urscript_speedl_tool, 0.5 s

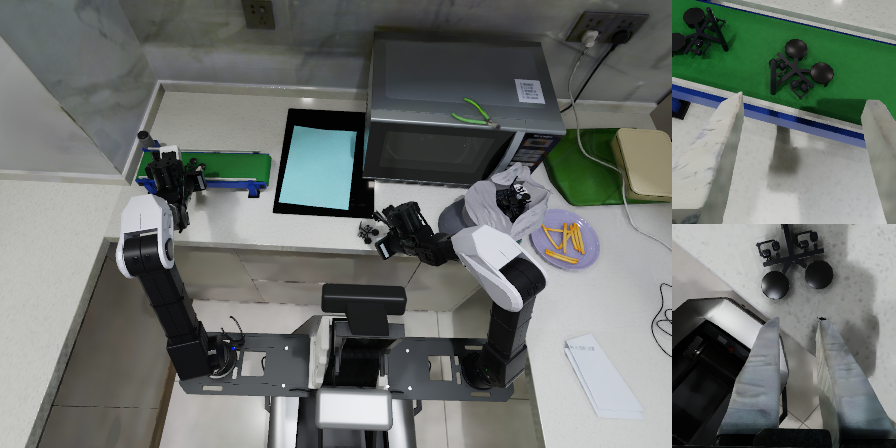R 146 898 424, -34 81 48, 82 0 57, 23. L -391 826 583, -17 50 85, 98 0 20, 65. Camera 970, 2 89 46, 100 -2 0

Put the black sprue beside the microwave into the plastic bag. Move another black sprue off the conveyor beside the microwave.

speedl(in_tool([0.001, -0.017, 0.013, 0.03, 0.00, -0.03]), a=5) # right
rq_move(194) # right
speedl(in_tool([0.005, -0.029, 0.008, 0.05, 0.01, -0.05]), a=5) # left
rq_move(91) # left
